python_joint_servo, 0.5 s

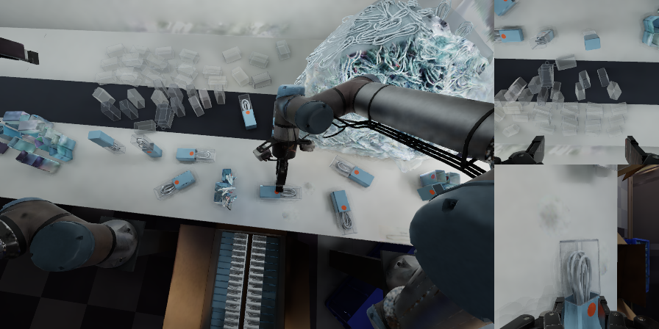R joints 121 -60 100 -88 -69 -66, 249 -58 33, -71 0 -70, -70 1 71, 39. L joints 73 -126 112 -103 -82 -15, 379 535 420, 48 0 -88, 0 100 0, 88. Camera 84 -8 754, 30 9 -95, 12 -99 -6
right.servo_j([2.110, -1.049, 1.741, -1.543, -1.200, -1.157])
right.gripper.move(0.039)
left.servo_j([1.268, -2.196, 1.955, -1.803, -1.426, -0.260])
left.gripper.move(0.088)

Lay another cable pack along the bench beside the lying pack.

right.servo_j([2.147, -1.161, 1.562, -1.321, -1.263, -1.216])
right.gripper.move(0.063)
